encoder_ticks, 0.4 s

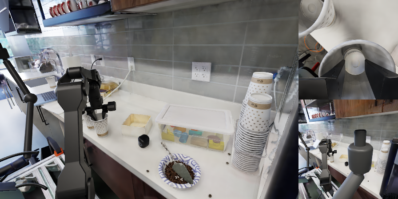R joints 50 127 111 -71 0 0, 281 342 94, 2 4 -100, 77 -64 -1, 28. Camera -52 -325 493, 68 62 -40, 66 -75 -6
2622,3497,3307,1244,2044,2051,28

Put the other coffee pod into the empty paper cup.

2621,3505,3300,1254,2042,2049,25
